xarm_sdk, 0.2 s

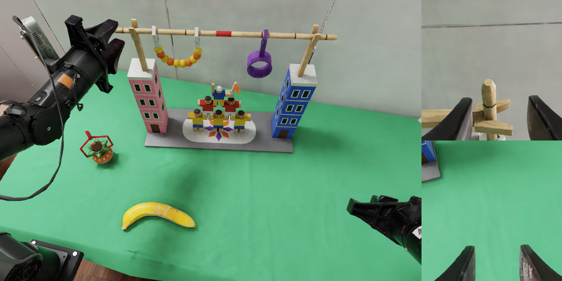R 215 -330 257, 62 -5 -78, -10 -99 -1, 30. L 407 213 363, 98 -19 0, 0 0 100, 37. Camera 10 -66 724, 49 11 -86, 21 -98 0
right.set_servo_cartesian([214.8, -329.7, 257.3, -179.1, -38.7, -6.3])
right.set_gripper_position(251)
left.set_servo_cartesian([407.0, 213.3, 363.2, 89.8, -0.1, 79.1])
left.set_gripper_position(312)

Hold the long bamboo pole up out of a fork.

right.set_servo_cartesian([214.9, -329.9, 257.4, -179.1, -38.7, -6.3])
right.set_gripper_position(258)
left.set_servo_cartesian([418.8, 211.1, 359.3, 90.1, 0.2, 79.1])
left.set_gripper_position(303)
